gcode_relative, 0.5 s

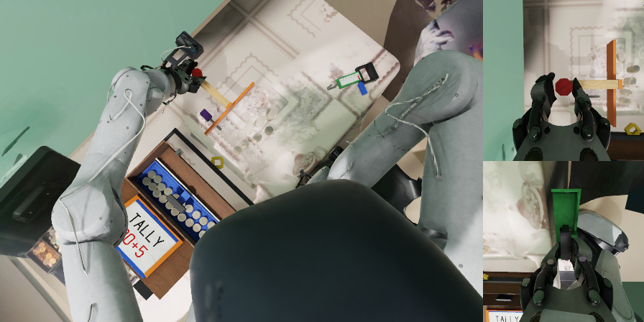R 188 -211 74, 8 -13 -99, -87 -49 0, 18. L 607 13 137, 33 -59 -74, -87 -49 0, 30. Camera 190 20 1054, 15 -5 -99, -32 -95 0

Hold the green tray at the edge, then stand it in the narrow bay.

T1 G91 G1 X1.6 Y0.1 Z-12.8 A0.0 B0.0 C0.0 S0.0
T2 G91 G1 X0.0 Y0.0 Z0.0 A0.0 B0.0 C0.0 S0.0
